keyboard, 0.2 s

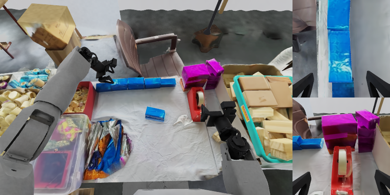R 300 599 292, -3 35 94, 100 0 3, 89. L -209 689 533, 49 87 3, 5 0 -100, 77. Base. Head 0 60. Camera 802, -1 87 49, 100 1 0

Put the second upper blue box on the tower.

L> d6 f15 w3 q1 l1
